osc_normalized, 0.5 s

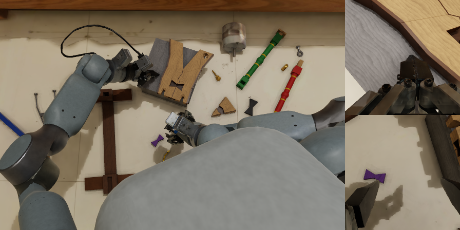R 276 -69 141, 46 21 -86, 57 -82 10, 78. L 478 -97 114, -5 -66 -75, -99 -6 12, 0. Camera 93 13 1203, 20 -9 -98, -41 -91 0

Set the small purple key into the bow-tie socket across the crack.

[-0.124, 0.233, -0.233, -0.030, 0.264, -0.245, -0.54, 0.000, 0.000, 0.000, 0.000, 0.000, 0.000, 1.00]
